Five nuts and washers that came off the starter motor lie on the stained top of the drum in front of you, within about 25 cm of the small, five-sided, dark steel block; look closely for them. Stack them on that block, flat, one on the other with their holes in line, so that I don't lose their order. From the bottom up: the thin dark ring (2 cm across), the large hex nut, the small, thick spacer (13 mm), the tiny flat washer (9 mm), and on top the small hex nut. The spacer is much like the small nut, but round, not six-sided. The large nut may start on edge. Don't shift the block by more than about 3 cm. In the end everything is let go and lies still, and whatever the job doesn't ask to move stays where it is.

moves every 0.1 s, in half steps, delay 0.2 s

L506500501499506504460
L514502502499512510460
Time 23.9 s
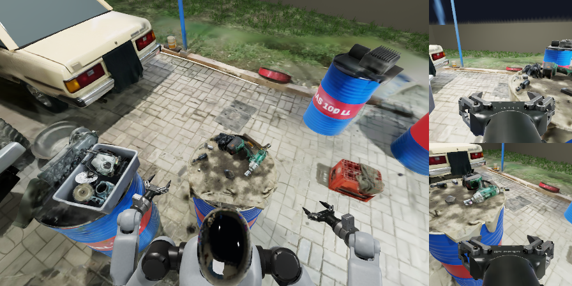C552 R630755349476558578595498531102e618721206 L432755387531528591595500468102e406762233

L519502507499518518460e425440513
L527504508499524520460e410422523
L531508507497528524470
L529508506497528524482
L529504508499528524495
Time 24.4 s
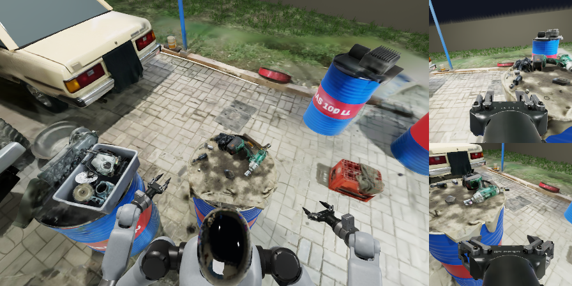C552 R630755349476558578595498531102e618721206 L437755388541533585588511454043e393751238

L529504510497528524500e431422557
L531504511496528526500e433414561
L531506509496528526500
L531506507497528524500
L531504511499528524500
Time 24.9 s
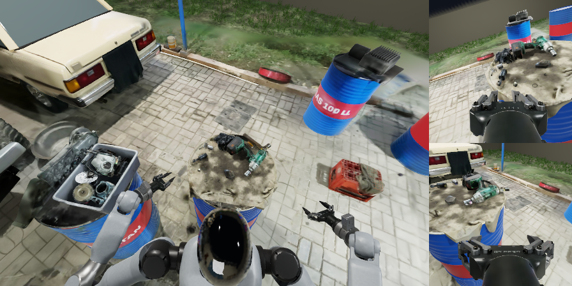C552 R630755349476558578595498531102e618721206 L446756390552546572569527433032e377734252

L533502511498528526500
L533504509494528525500e471420585
L535504511494526525500e479416588
L534504513494526525500
L537506509494526525500
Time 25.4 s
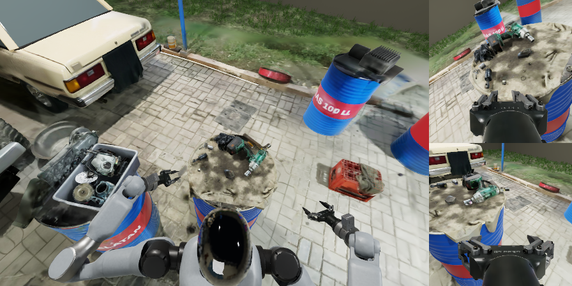C552 R630755349476558578595498531102e618721206 L455757392557561556542537417032e369717272

L535504511494526527500
L537504511492524527500
L536504513492524527500
L540504514490522527500
L542504514490522529500
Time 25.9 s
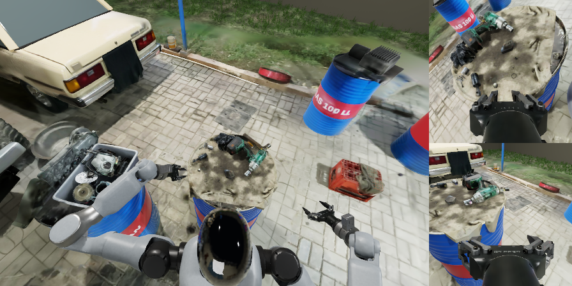C552 R630755349476558578595498531102e618721206 L466759394551577538512537408032e370696296

L542506514490522529500
L542506516490520529500
L540510516490518529500e588416590
L542514516490520529500e599420583
L534526515490522529500
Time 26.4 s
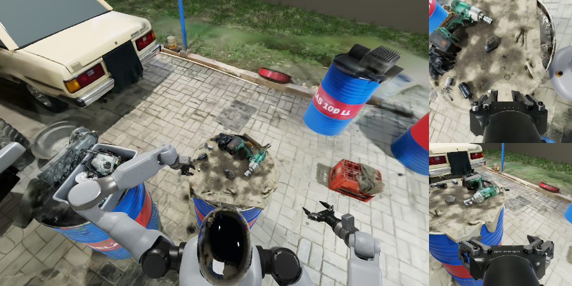C552 R630755349476558578595498531102e618721206 L477761396536591521485528405032e385675322

L534534515490522529500
L529552512490520527500
L527562512493520523500
L513548508496514516500
L507542505496510512500e551498528
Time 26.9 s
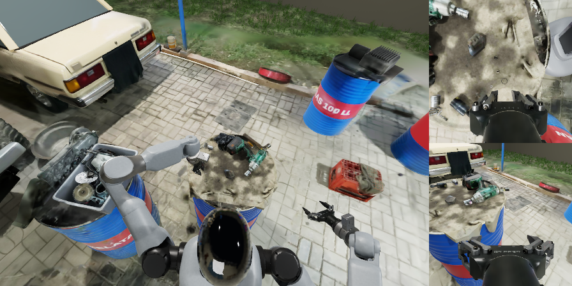C552 R630755349476558578595498531102e618721206 L487770399515599508461513409032e410663341

L505542507497510510500e547502525
L506544503497510510500
L501534504497506508500
L502528502497506506500
L500518502
